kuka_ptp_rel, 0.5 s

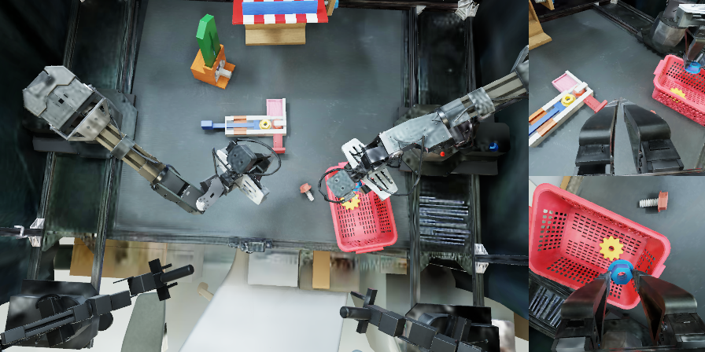R joints 26 -19 40 10 59 -13, -151 -238 134, -21 8 -97, 80 59 -12, 25. L joints -35 20 8 -109 -68 59, -108 -20 165, 59 -67 -45, -68 -71 16, 0. Camera -311 -21 1048, 18 1 -98, 6 -100 0

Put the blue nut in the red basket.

R: PTP_REL {A1 13.42, A2 9.07, A3 2.35, A4 5.09, A5 -12.67, A6 -1.91}
R: GRIP(11.6)
L: GRIP(0.1)
